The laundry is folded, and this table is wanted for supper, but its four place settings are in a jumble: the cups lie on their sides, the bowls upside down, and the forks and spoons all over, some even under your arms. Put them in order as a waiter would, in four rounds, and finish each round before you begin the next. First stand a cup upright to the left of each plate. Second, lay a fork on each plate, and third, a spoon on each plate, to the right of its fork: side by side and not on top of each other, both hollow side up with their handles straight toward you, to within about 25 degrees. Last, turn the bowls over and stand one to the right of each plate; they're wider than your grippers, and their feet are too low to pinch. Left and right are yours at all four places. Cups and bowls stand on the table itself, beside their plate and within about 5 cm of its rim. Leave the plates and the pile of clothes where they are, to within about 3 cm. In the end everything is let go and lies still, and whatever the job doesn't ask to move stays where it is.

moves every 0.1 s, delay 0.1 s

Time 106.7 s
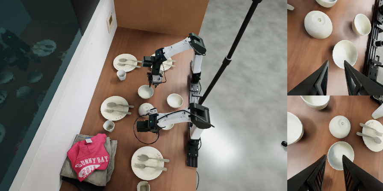C557 R516784450487584448403479492041 L523786384516583553594471516040

R509518510499496504500 L502512503500504502500
R507512504499497503500 L506510502
R505507502 L507508503
R505505502 L506507503
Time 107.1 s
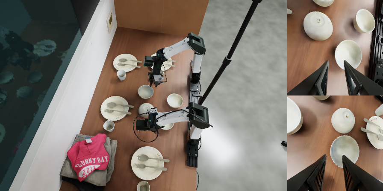C557 R518789454485583447404476489041 L522788384515584552596475512040

R505504503 L506507503
R505504503 L506507503
R505505503 L504505502
R504502502 L502503501
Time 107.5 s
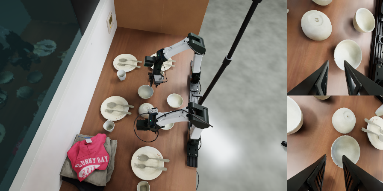C557 R518790454485583447404476489041 L523789385516584552596475511040

R502500501
hold
R500497500
R499497500
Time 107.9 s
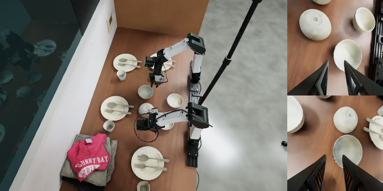C557 R519791455486583446404476489041 L523790385517584552596474511040

R499497500
hold
hold
hold
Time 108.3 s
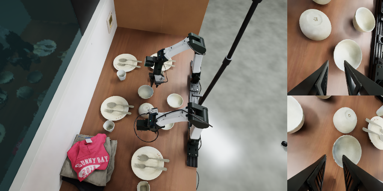C557 R519790455485583446404475489041 L523790385517584552596474511040

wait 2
R499505499 L500504502
R498509497 L501509504
R498521494 L503520507
R499531490 L505527509
R501537489500501495500 L507528509500498497500
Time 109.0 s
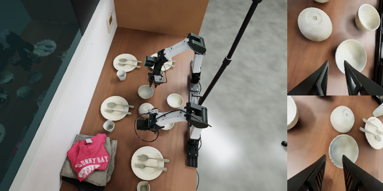C557 R516792454480582446405469489041 L522795386515584551597477509040

R505539488500500492500 L507524508500498496500
R507529491501500493500 L505514505500498497500
R506521493501500494500 L503507504500498497500
R506515495501501495500 L501502502
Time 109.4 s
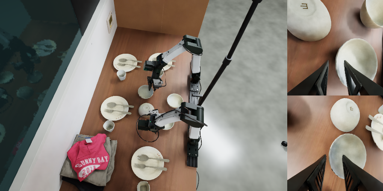C557 R516799452481582446405470489041 L524803389517584551597475509040

R505514496501501495500
R506514497501500494500
R506513497501500494500
R506512497501500495500
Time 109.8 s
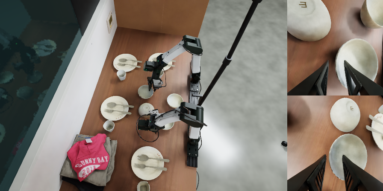C557 R516800452481582446405470489041 L525803389518584551596475509040

R505511497501500495500
R505509497501500496500
R503506499501500497500
R501503500
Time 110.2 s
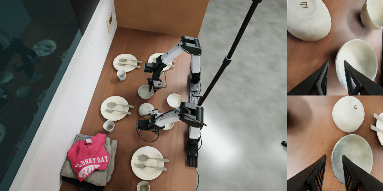C557 R517802451483582446404474489041 L525803389518584551596474510040

R501502501
hold
hold
hold
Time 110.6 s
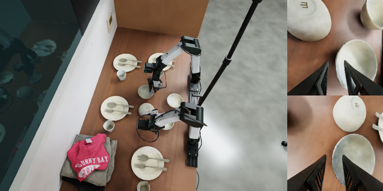C557 R517803451484583446404474489041 L525803389518584551596474510040

R499499500500500500460 L500500500500500501460
R499499500500500500460 L500499500500500501460
R499499500500500501485 L501499500500500500485
R499499500500500501494 L500499499499500500494
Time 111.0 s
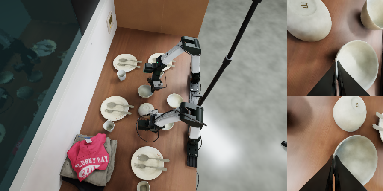C557 R517803451484583447404475489007 L525803389517584552596474510007

R500499500500500500494 L500499499499500500494
R500500500500500500494 L499499499500500501494
R494489499499500504494 L494490502501500504494
R490479497498499506494 L489481504503500506494
R488465497498499507494 L486468504503499508494
R484450497498500510494 L484456505503499508494
